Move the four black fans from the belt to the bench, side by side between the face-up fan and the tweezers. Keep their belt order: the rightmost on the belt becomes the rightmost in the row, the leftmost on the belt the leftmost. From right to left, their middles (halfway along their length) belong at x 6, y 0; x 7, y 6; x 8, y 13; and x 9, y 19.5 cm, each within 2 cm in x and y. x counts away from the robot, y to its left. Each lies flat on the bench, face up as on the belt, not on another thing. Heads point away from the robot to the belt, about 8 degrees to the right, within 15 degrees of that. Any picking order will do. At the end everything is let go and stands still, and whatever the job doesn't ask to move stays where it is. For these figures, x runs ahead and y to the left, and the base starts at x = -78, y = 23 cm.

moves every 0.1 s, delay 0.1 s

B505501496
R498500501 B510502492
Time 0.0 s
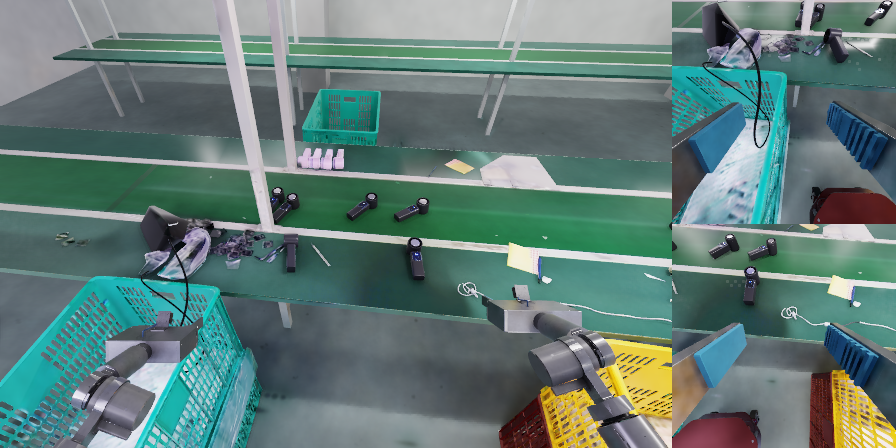C542 R600666363506567574600497495074e600626243 L404676356499565576600502500074e400629234 E500543

R498500501 B514503489
B517504488
B517504487
B518505487
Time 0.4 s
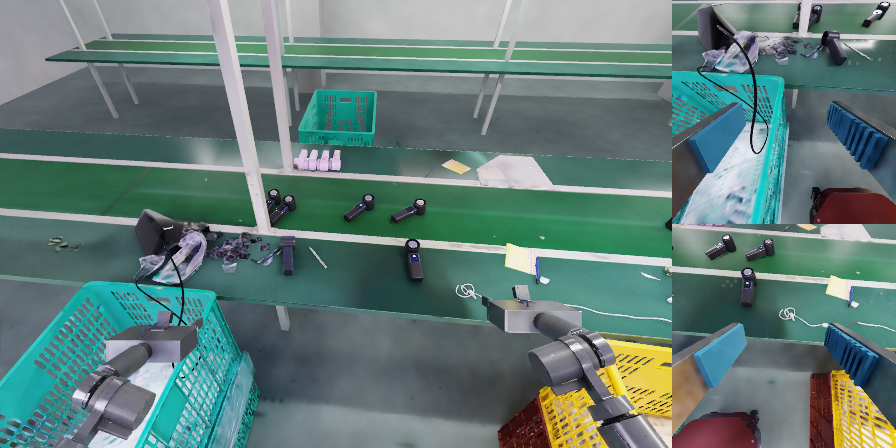C543 R599669364505567574600497495074e599630244 L403679356499565576600502500074e399632234 E500543

B518505486
B518505486
B517504486
B517504487
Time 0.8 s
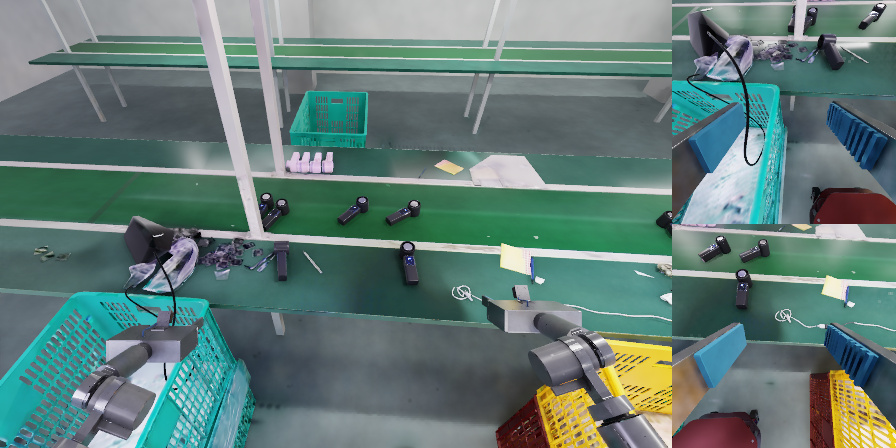C542 R600668364507567574600497494074e598628244 L403678359500565576600502499074e398630237 E500543

B517504487
B517505487
B517505486
B517505486
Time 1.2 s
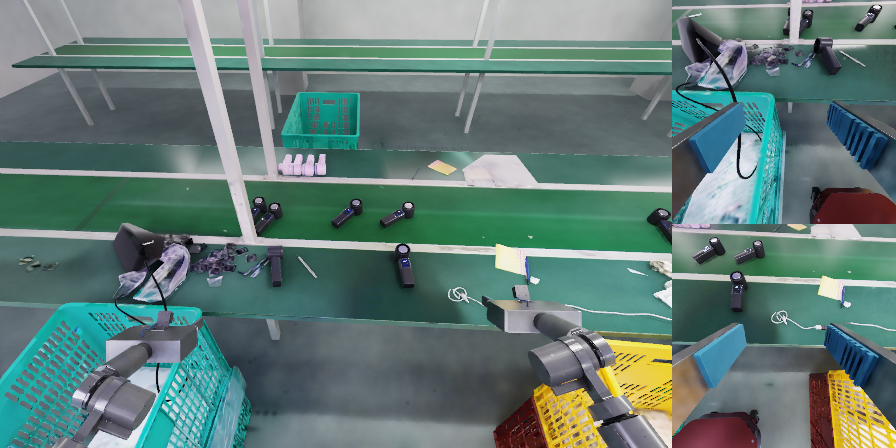C542 R602667366505567574600497496074e602628247 L406677358498565576600502500074e402630236 E500543

B517504486
B517504486
B518504487
B518505487
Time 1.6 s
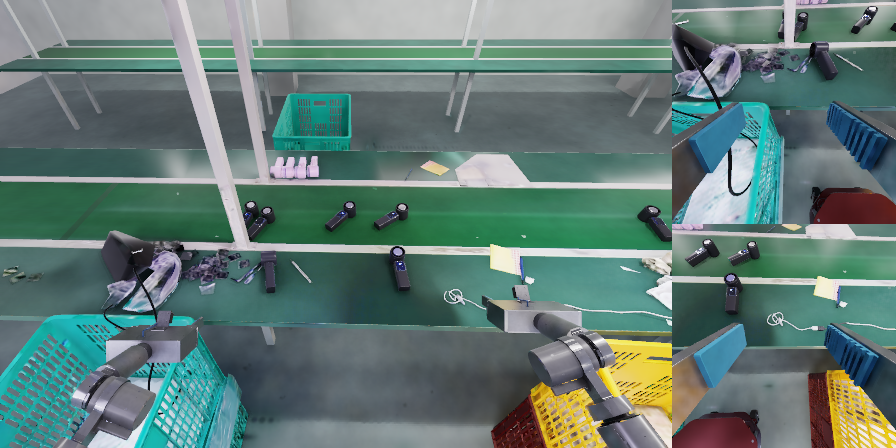C543 R600671361506567574600497495074e600631242 L404681355499565576600502500074e399634232 E500543

B518505486
B517505486
B517504486
B517504486
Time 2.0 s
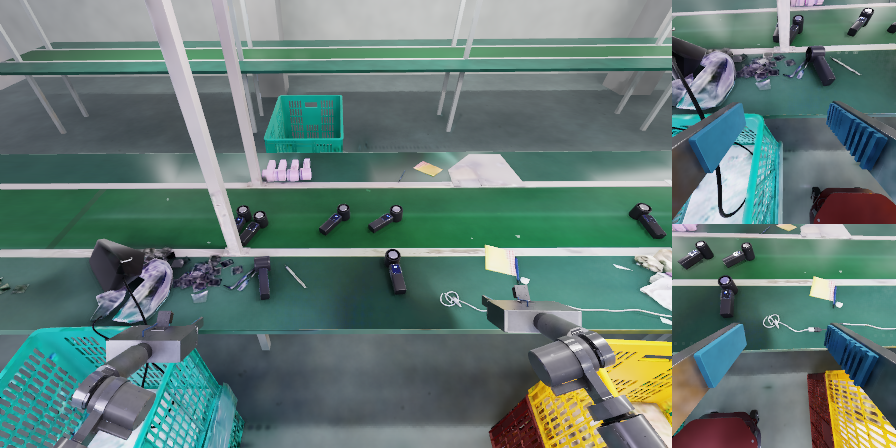C542 R602669365505567574600497495074e602629245 L406679358499565576600502500074e402632235 E500543

B517504486
B517504487
B517505487
B517505487
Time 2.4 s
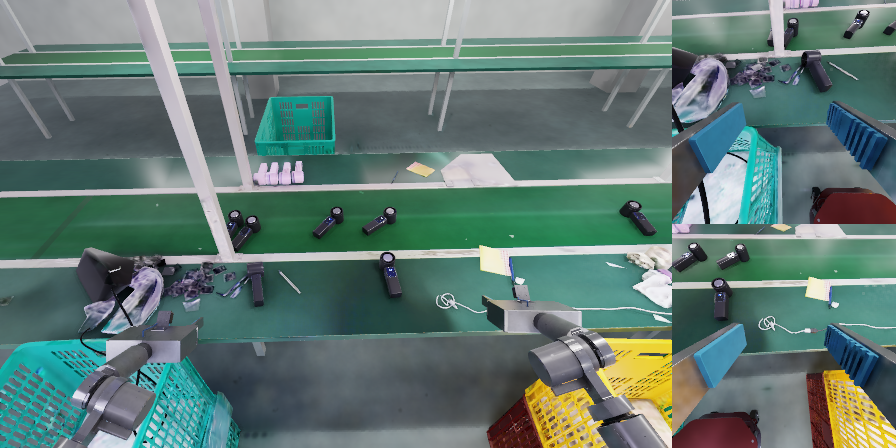C542 R600668365505567574600497496074e600628245 L404678357499565576600502500074e400631235 E500543

B517505486
B517504486
B517504486
B517504486
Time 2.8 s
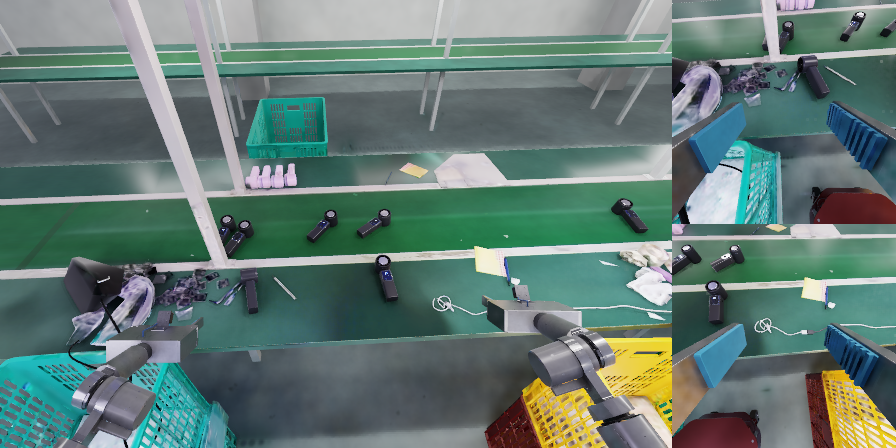C542 R601669366505567574600497496074e601629246 L405679358498565576600502500074e401631235 E500543

B517505486
B517505487
B518505487
B518504487
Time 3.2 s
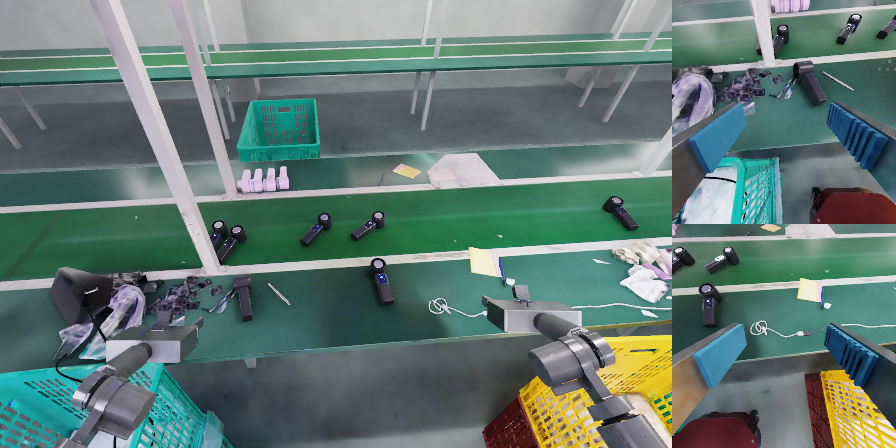C542 R602668362506567574600497495074e602628243 L405678355499565576600502500074e401631233 E500543

B517504486
B517504486
B517504486
B517504486
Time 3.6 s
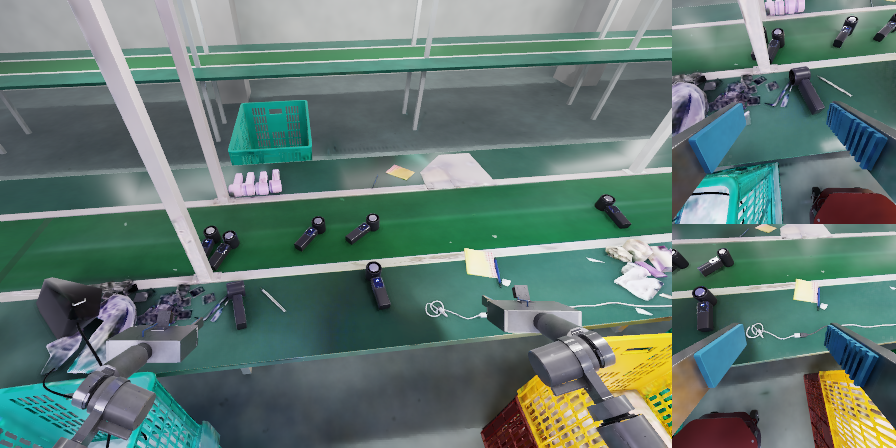C542 R601670370505567574600497496074e602630250 L405679360498565576600502501074e402632238 E500543

B518504486
B517504487
B517504487
B517503487
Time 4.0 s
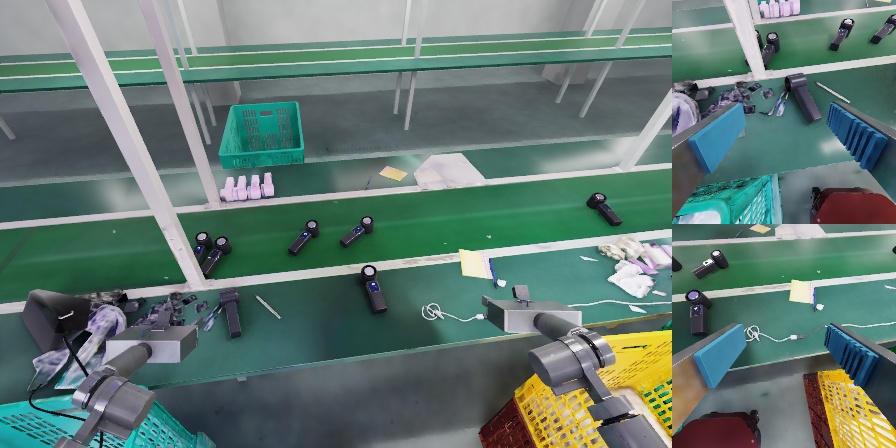C543 R598670363506567574600497495074e598630243 L401680356499565576600502500074e397632234 E500543

B518503486
B518503486
B518503486
B518503486
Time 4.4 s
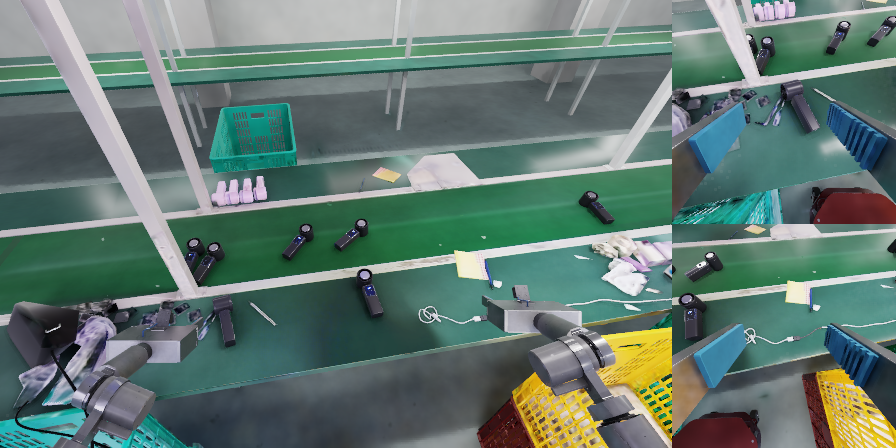C543 R600666365505567574600497496074e600627245 L403676357498565576600502500074e400629234 E500543

B517503486
B517503486
B517503487
B518503487
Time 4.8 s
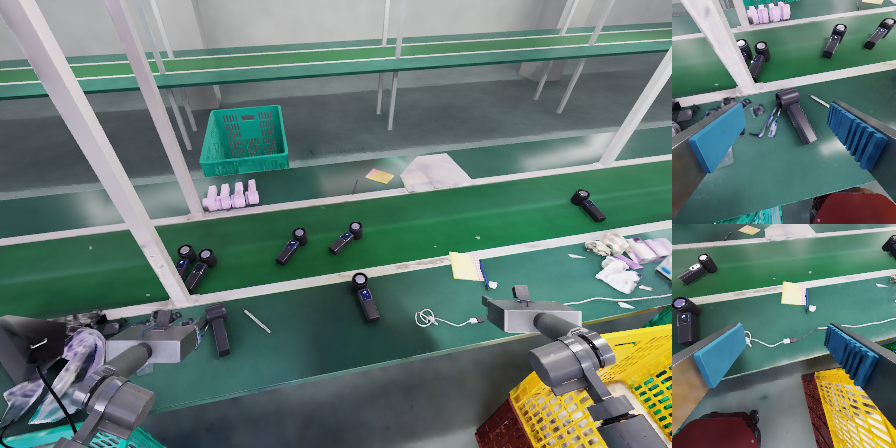C543 R601670363507567574600497494074e599630243 L405680359500565576600502498074e399633236 E500543

B518503487
B518502486
B518502486
B518502486
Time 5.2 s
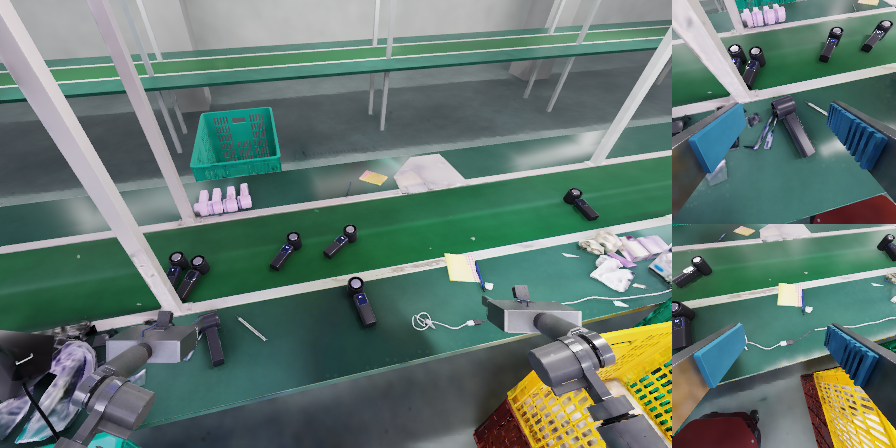C543 R603670361507567574600497493074e600631241 L406680357500565576600502498074e400633235 E500543

B518503486
B518503486
B517503486
B517503487
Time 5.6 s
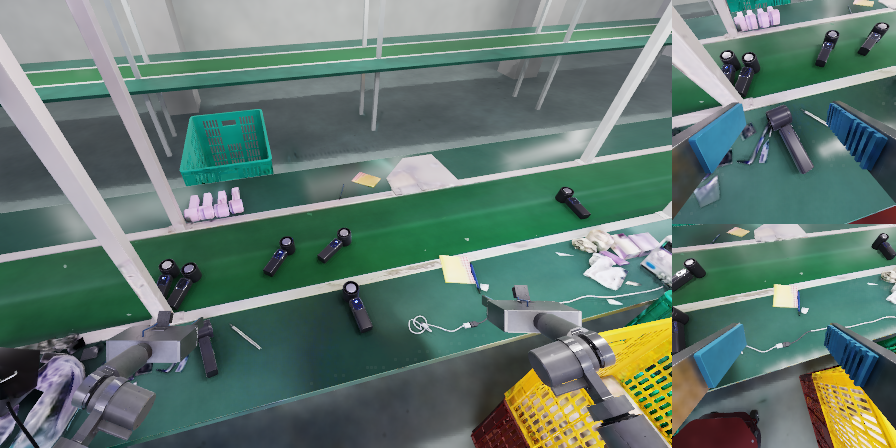C542 R602666367505567574600497495074e602626247 L405676359499565576600502500074e401629237 E500543

B517503487
B518503487
B518503486
B518503486
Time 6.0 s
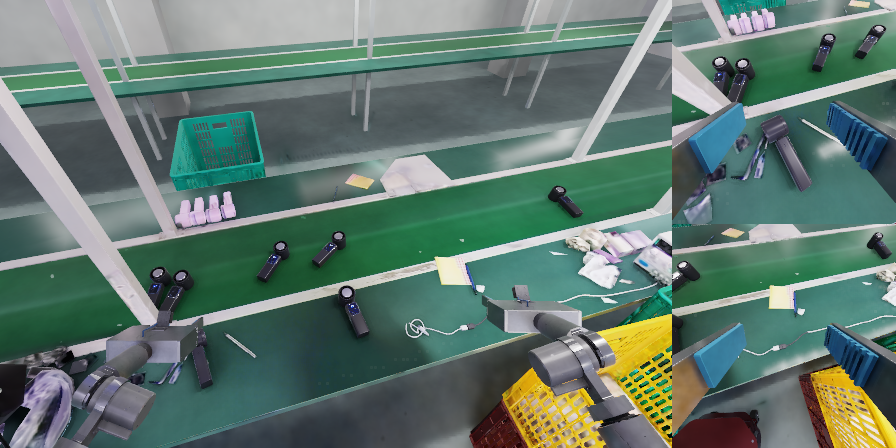C542 R601667365506567574600497495074e600627245 L404677358499565576600502500074e400629236 E500543

B518503486
B518503486
B518503486
B517503487
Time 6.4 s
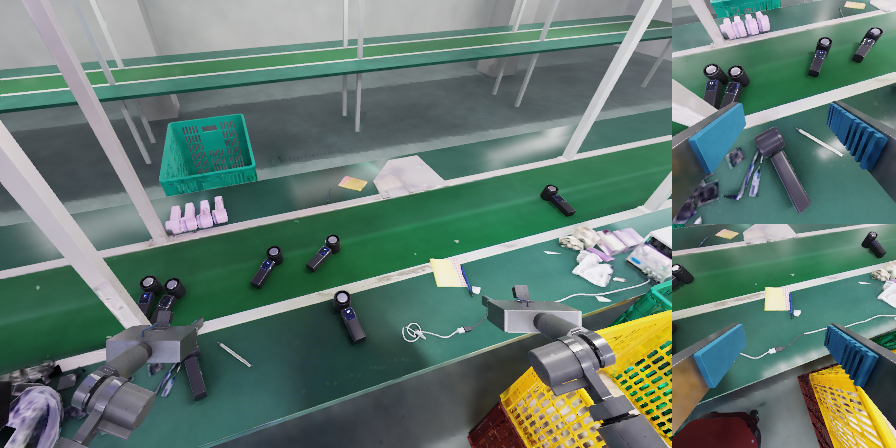C542 R603670366505567574600497496074e603630246 L406679357498565576600502500074e403632235 E500543

B517503487
B517503487
B518503486
B518502486
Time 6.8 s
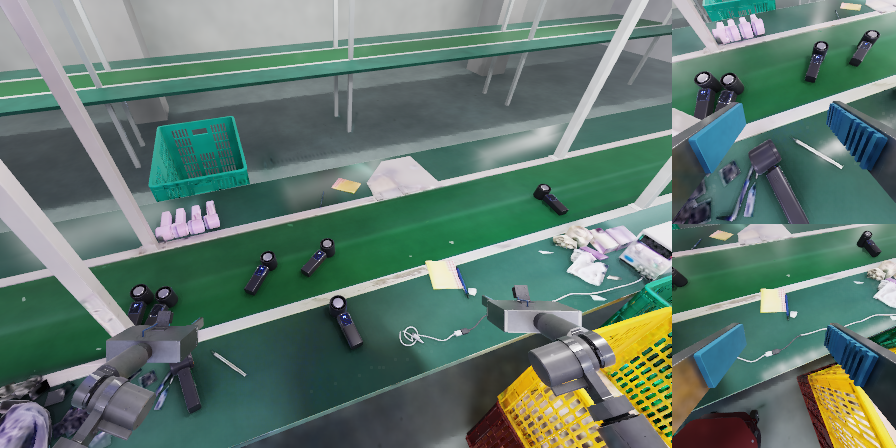C542 R602668366506567574600497495074e602629246 L405678359499565576600502500074e401631237 E500543

B518502486
B518503486
B518503487
B518503486
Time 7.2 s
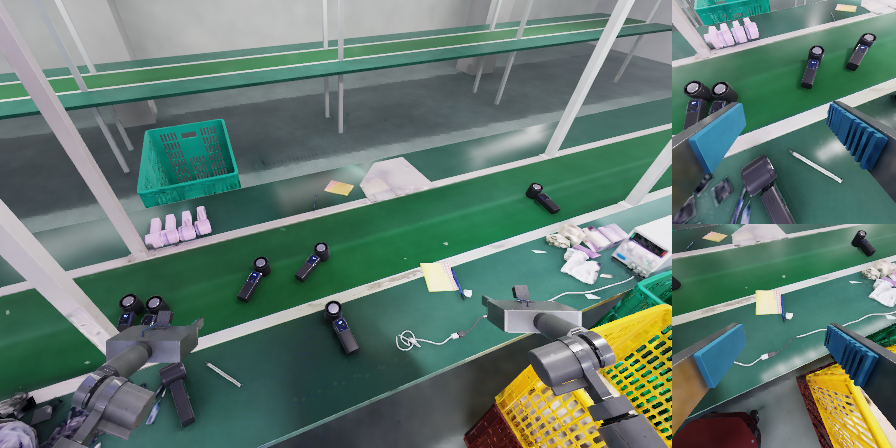C542 R601670363506567574600497494074e600630243 L405679358499565576600502499074e400632235 E500543

B518503487
B517503486
B517503486
B517503486
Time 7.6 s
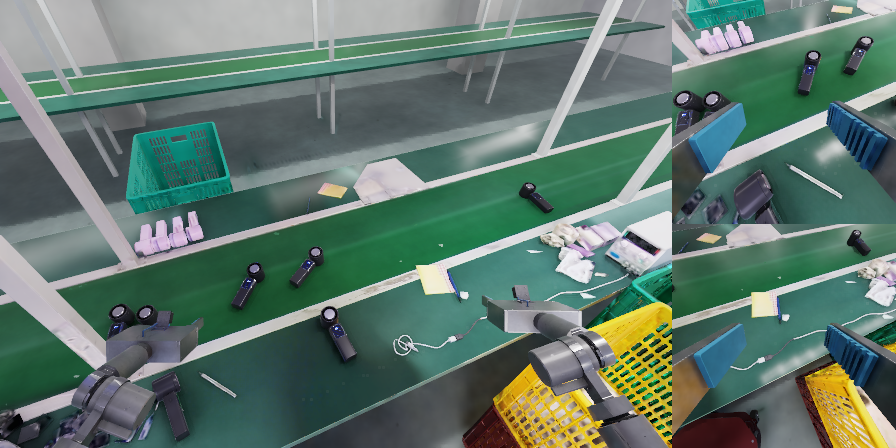C542 R601667366505567574600497495074e601627246 L404677359499565576600502500074e401630236 E500543

B518503486
B518503486
B518503487
B518503487
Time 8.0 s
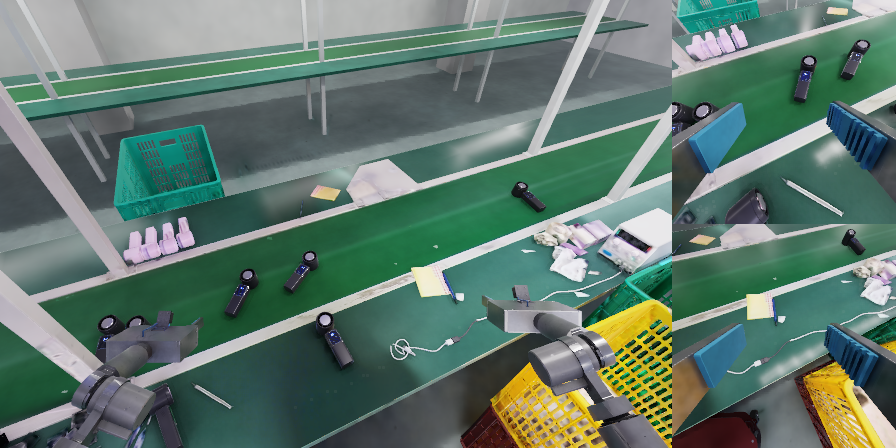C543 R602669364506567574600497495074e601629244 L405678358499565576600502499074e400631235 E500543

B518503487
B518503486
B518503486
B517503486
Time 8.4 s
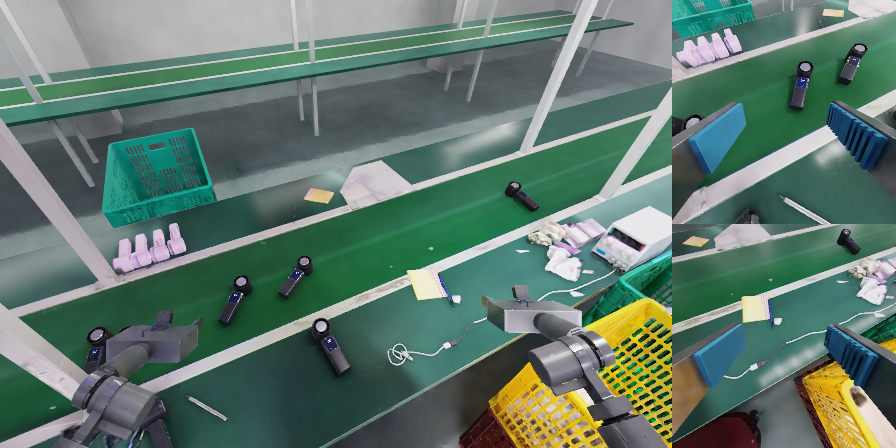C542 R600669365506567574600497495074e600629245 L404679358499565576600502500074e399632236 E500543

B517503486
B517503486
B518503486
B518503487
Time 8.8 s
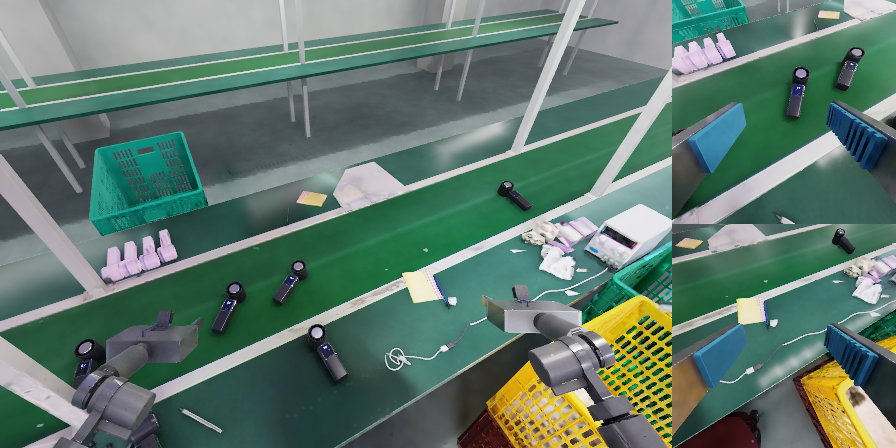C543 R601668359505567574600497495074e601628240 L405678352499565576600502500074e401631229 E500543

B518503487
B518503486
B518503486
B518503486
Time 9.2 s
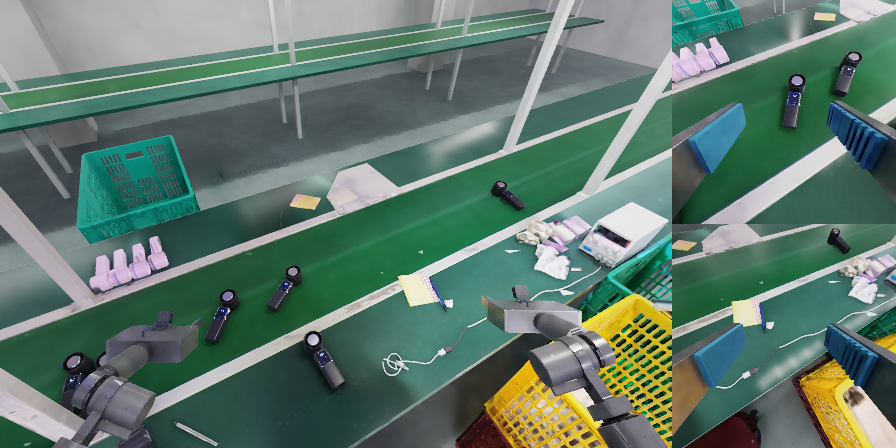C542 R599669368506567574600497495074e599629248 L403679361499565576600502500074e398632238 E500543

B518503486
B518503487
B518503487
B518503486
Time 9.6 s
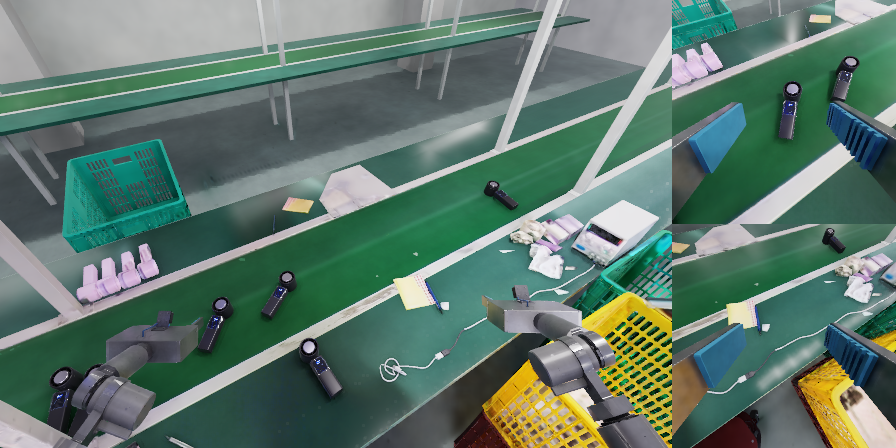C542 R601668367505567574600497496074e602628247 L405678358498565576600502501074e402631235 E500543

B517503486
B517503486
B517503486
B518503487
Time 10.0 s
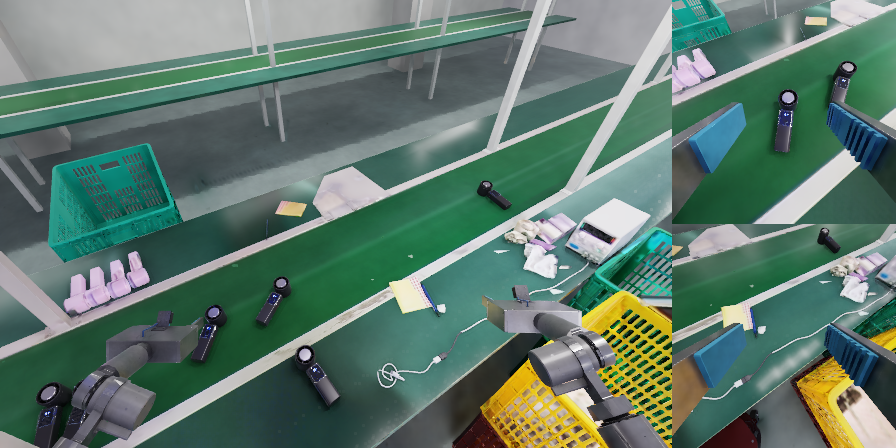C542 R603668365505567574600497496074e603628246 L407678357498565576600502500074e403631235 E500543

B518503487
B518503487
B518503486
B518503486
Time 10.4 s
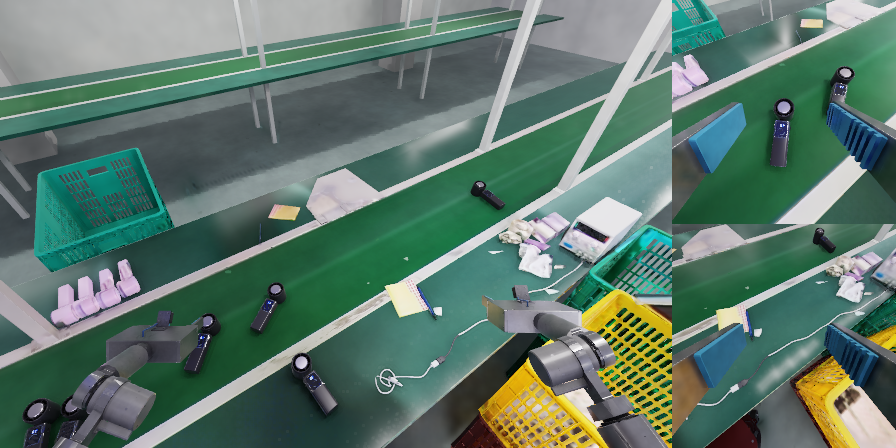C542 R603669366505567574600497496074e604629246 L407679357498565576600502501074e403631235 E500543

B518503486
B518504486
B518504487
B518504487
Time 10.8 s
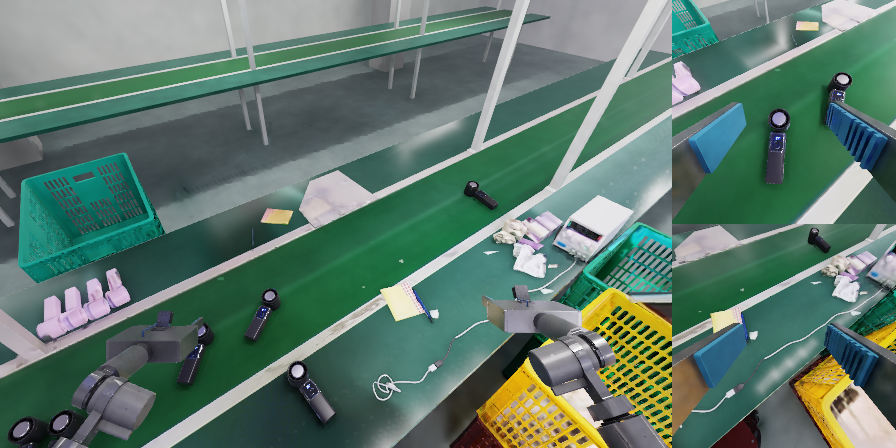C542 R605665364505567574600497496074e605625244 L409675356498565576600502500074e405628234 E500543

B518503487
B518503486
B517503486
B512502490
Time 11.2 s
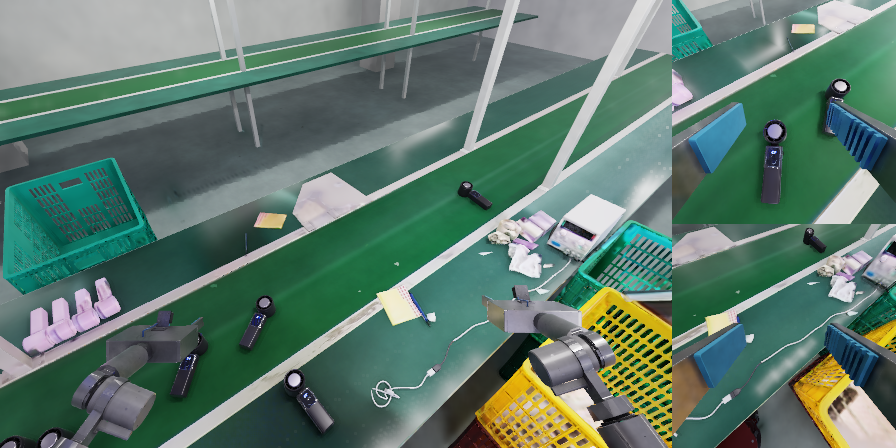C543 R596670365507567574600497494074e594631245 L399680361500565576600502498074e393633238 E500543

B508501494
hold
hold
hold
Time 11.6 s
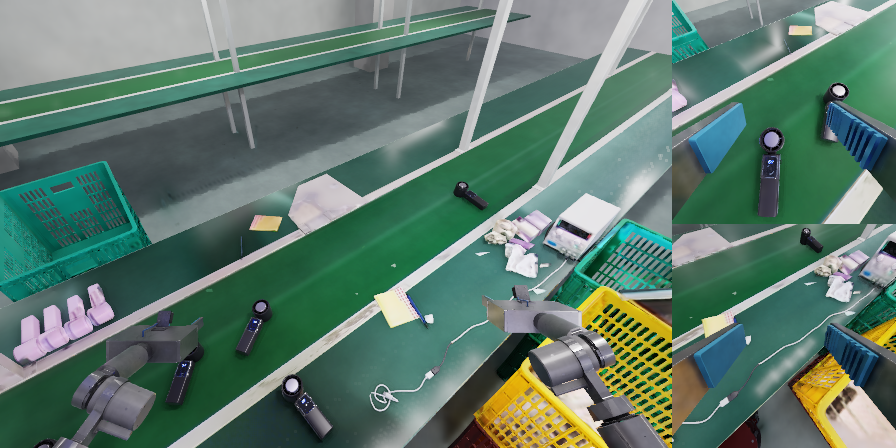C542 R600668364506567574600497494074e598629244 L404678359500565576600502499074e398631237 E503545

E715566
E715566
E668522
E597501
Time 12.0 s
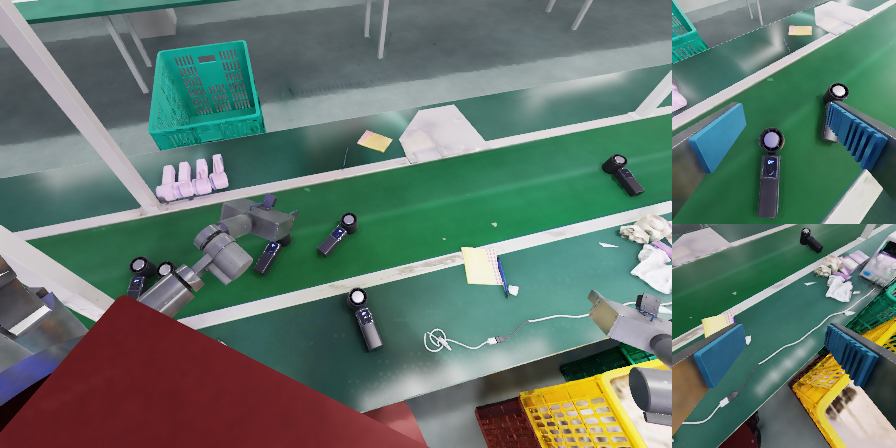C555 R647662310534567566590497456074e600622200 L464671381529565570592502461074e412624270 E526556

E526501
hold
hold
L496501505500499501500e502500501
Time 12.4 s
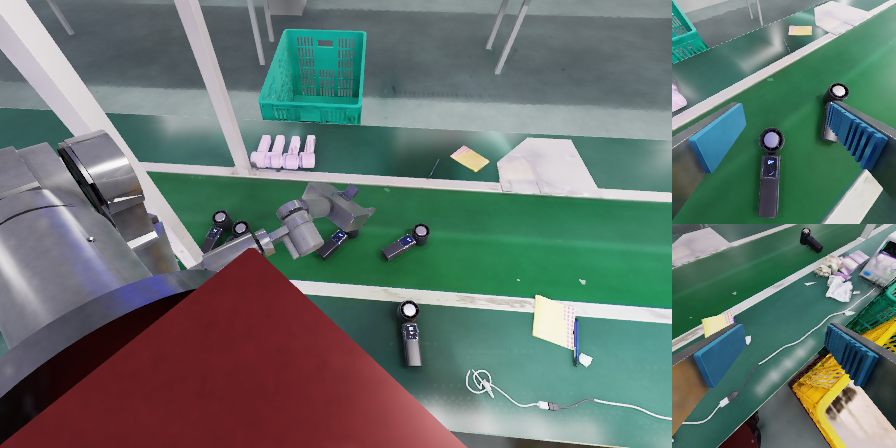C555 R665663264553567552571497430074e586623174 L514673389550565558575502433074e430626300 E543556

L485504520500495502500e506500504
L470508536499490504500e512499507
L457512546498486505500e518498510
L449515547496483504500e522497511
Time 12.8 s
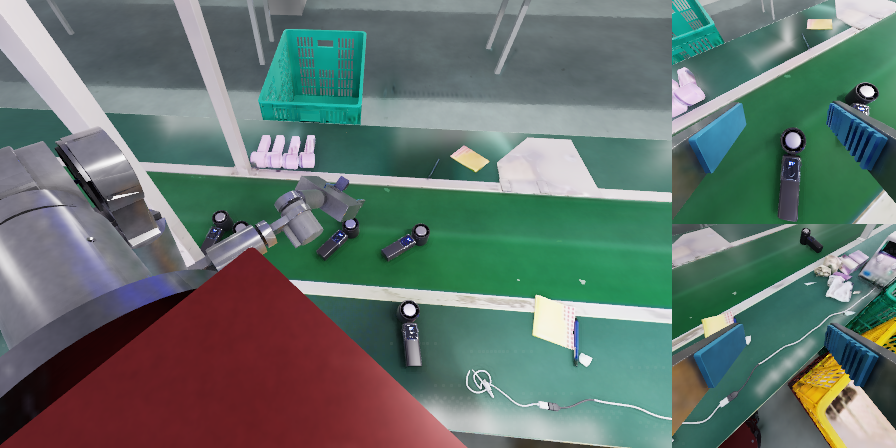C555 R665663264553567552571497430074e586623174 L504676400540568562581505442074e433625303 E543556

L445518541493482503500e524496512
L446521531491482501500e526494513
L453524519490483499500e525494512
L463525507489485497500e524493511
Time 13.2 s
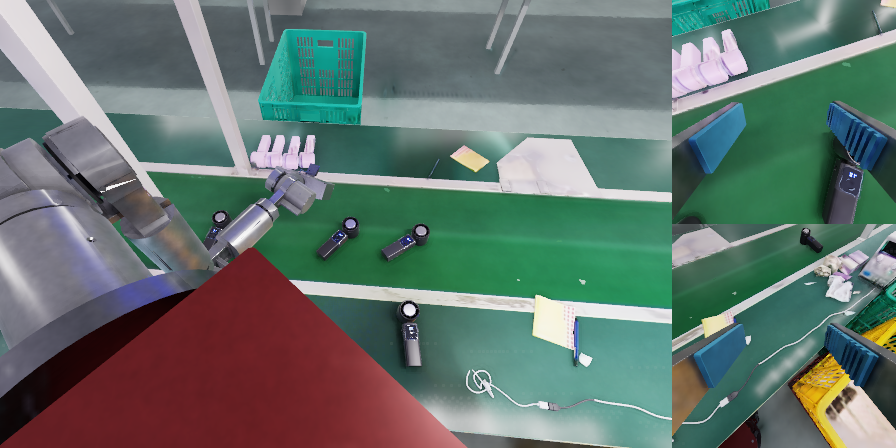C555 R665663264553567552571497430074e586623174 L481685416521576562593503464074e443623307 E543556

L475523499489488496500e521493509
L486518495491491496500e516494507
L494510496495495497500e509497504
L498503499e503499501
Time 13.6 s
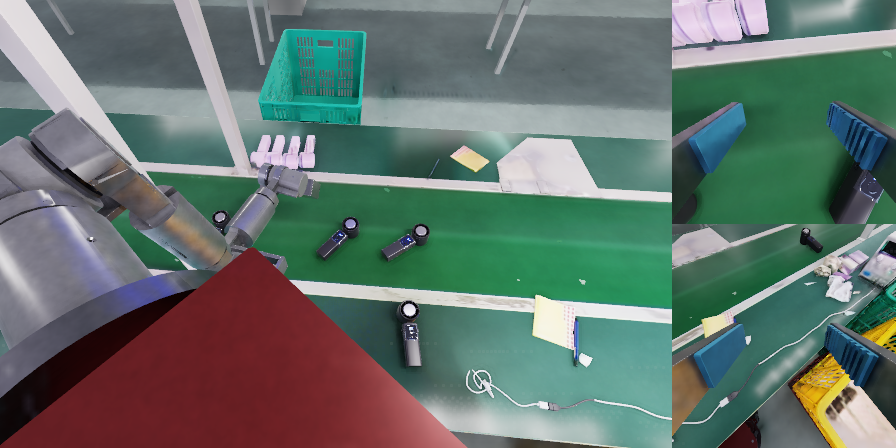C555 R665663264553567552571497430074e586623174 L471694415515583553598495480074e451621311 E543556

hold
hold
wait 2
L494500501500499501500e501499501
L476500506499496503500e500498505
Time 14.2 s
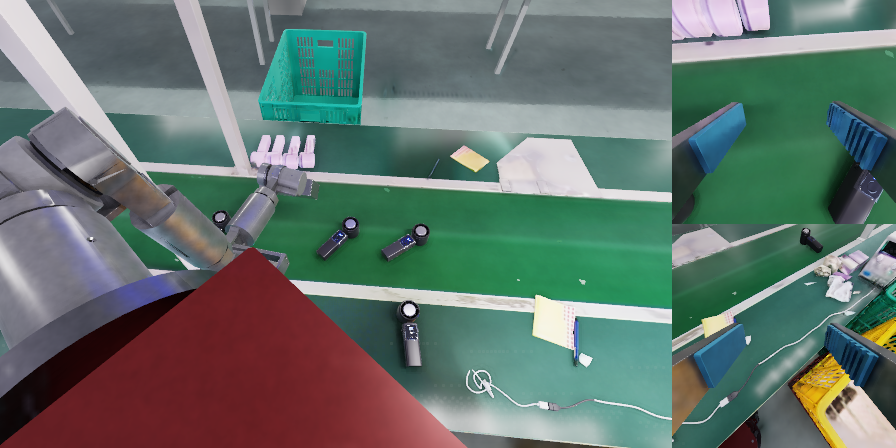C555 R665663264553567552571497430074e586623174 L470694415515584552598494481074e451620312 E543556

L454501511498493505500e498497512
L436500512497490507500e497495516
L424499509496487507500e497493519
L418499503495486505500e496491522
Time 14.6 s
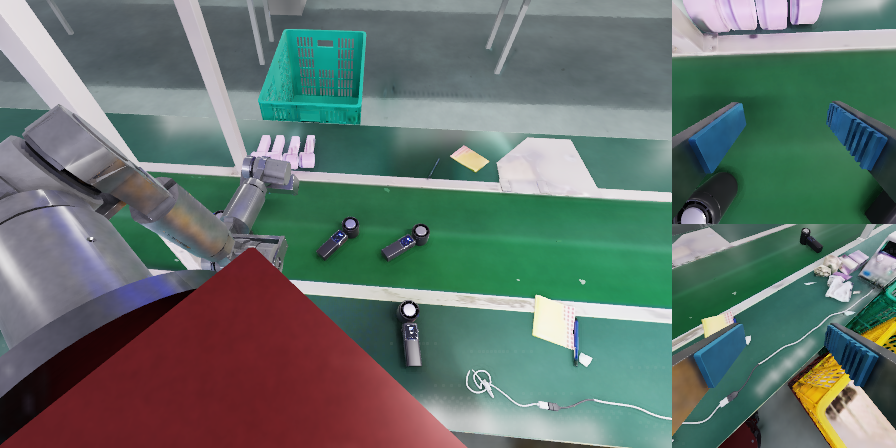C555 R665663264553567552571497430074e586623174 L448695418502587550600501493074e451619317 E543556

L420499495493485503500e496490524
L427500488492483501500e496488526
L439502482492484498500e496487525
L454504478492486495500e496486523
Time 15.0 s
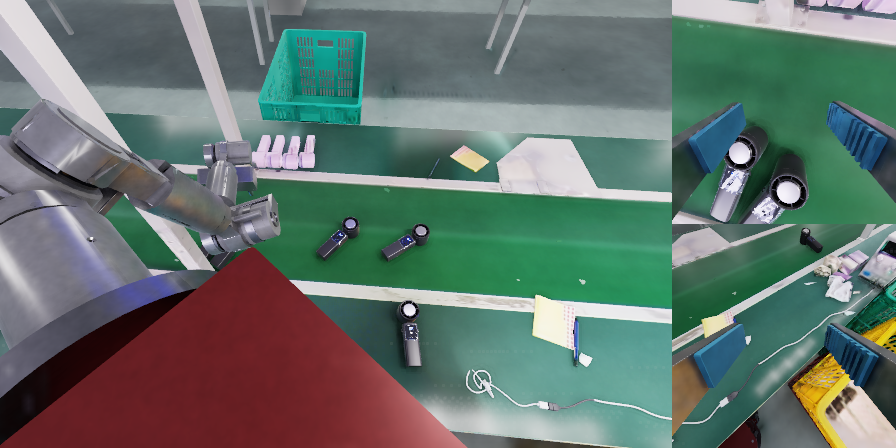C555 R665663264553567552571497430074e586623174 L415695415489592539599505516074e449614327 E543556

L469505478493487493500e497486521
L482505480495489492500e498487518
L491504484496492492500e498489515
L498504489497494493500e498491512
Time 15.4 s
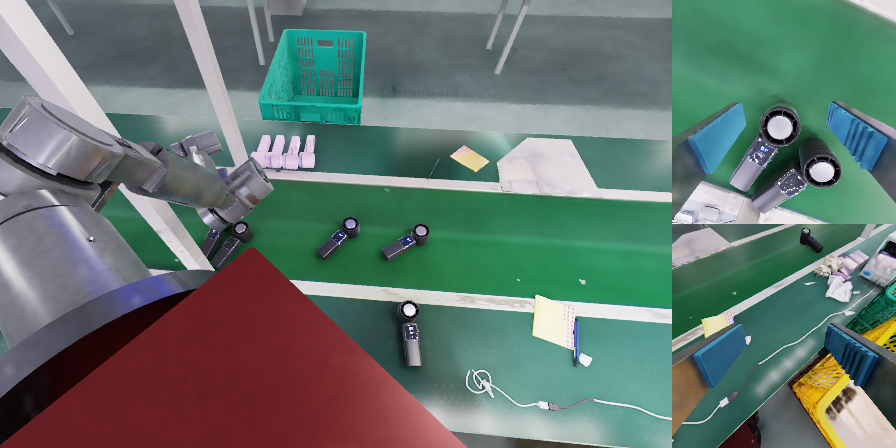C555 R665663264553567552571497430074e586623174 L403698405493596528595498532074e448609335 E543556

L500502494498496496500e499495506
L500500498e500499502
hold
hold
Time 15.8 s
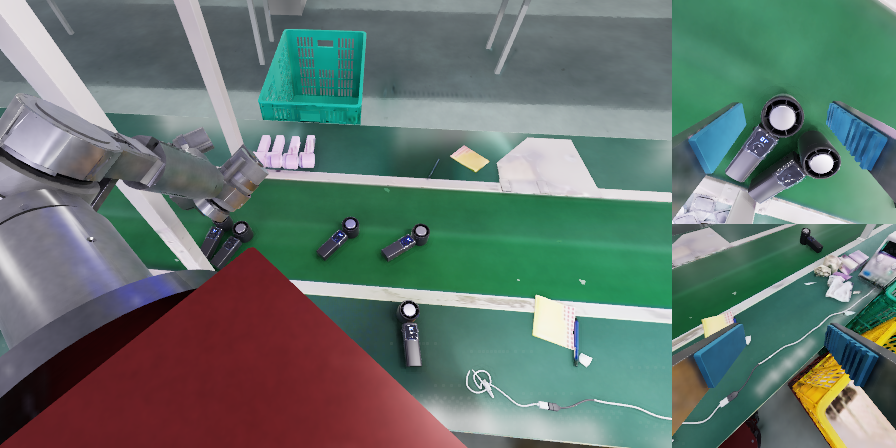C555 R665663264553567552571497430074e586623174 L403699403496597525593494537074e447607338 E543556

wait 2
L500504500e498501499
L500514502e493502499
L499525501e488502500
L499529499e486502500
L499526497e488502499
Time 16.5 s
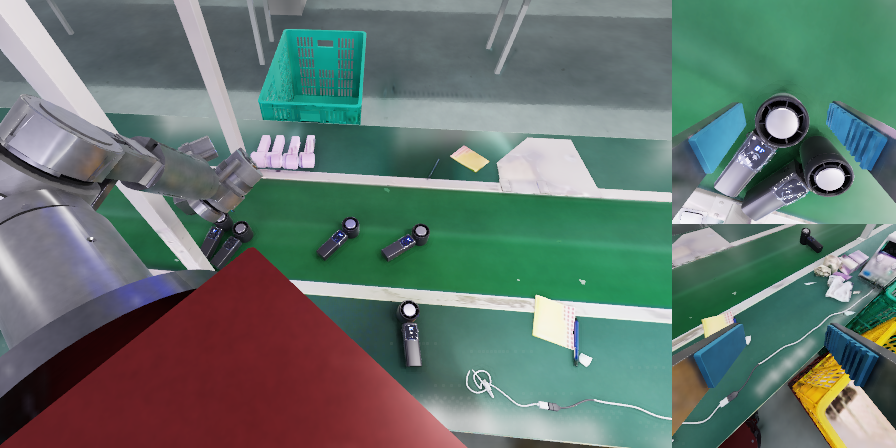C555 R665663264553567552571497430074e586623174 L403706403497597524593494537074e444607338 E543556

L499517497e492501499
L499507498e498501499
hold
hold
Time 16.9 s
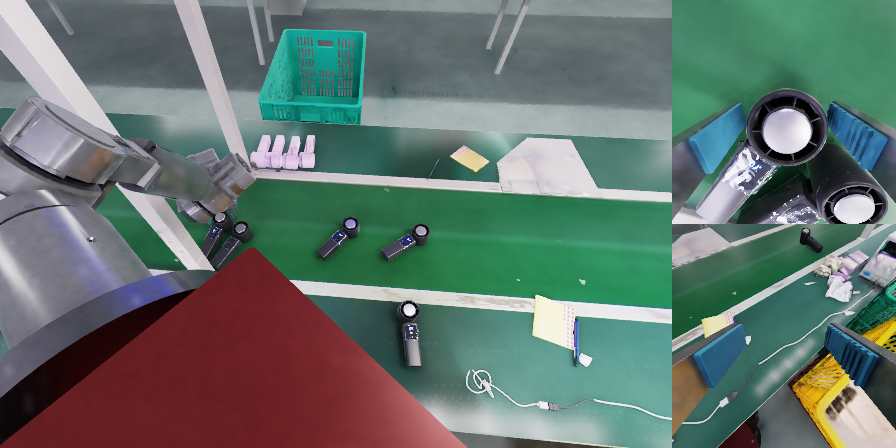C555 R665663264553567552571497430074e586623174 L403712402497597524593494537074e440608338 E543556

hold
hold
L500500500500500500466
L500500500500500500466
L500500500500500500488
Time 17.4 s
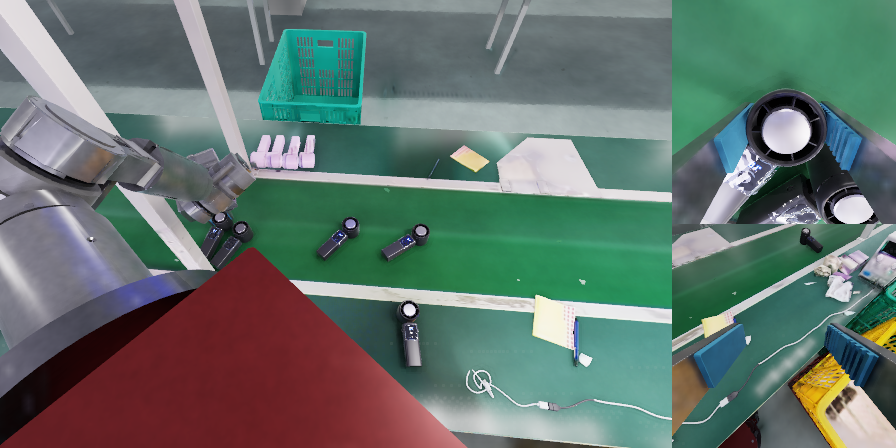C555 R665663264553567552571497430074e586623174 L403712402497597524593494537054e440608338 E543556

L500500500500500500487
L500500500500500500487
L500492500
L500484500
L510476506
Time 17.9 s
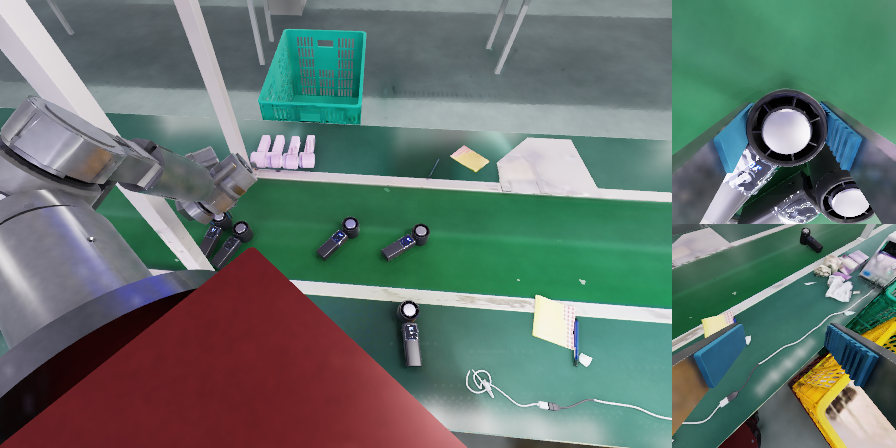C555 R665663264553567552571497430074e586623174 L402710402496597525593494537054e442608338 E543556

L519471511
L522470513
L522470513
L513483507
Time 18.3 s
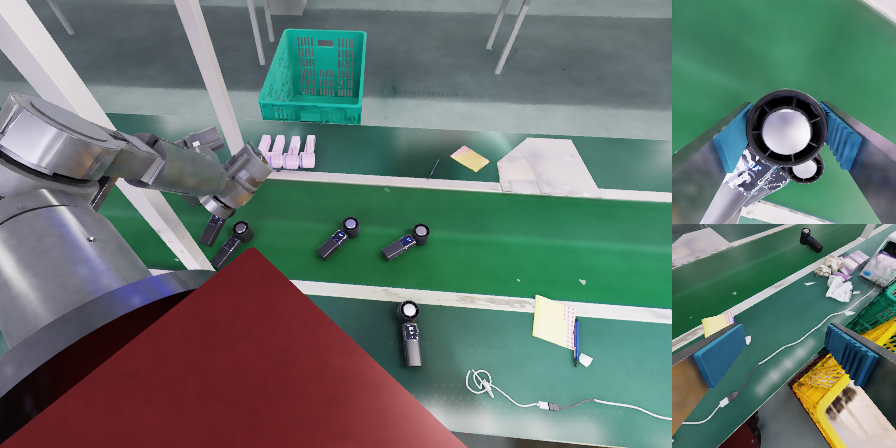C555 R665663264553567552571497430074e586623174 L409697407496597525593494537054e449605339 E543556

L504496502
hold
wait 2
L499500499500500501490e501501499
L495499498499499503490e500503497
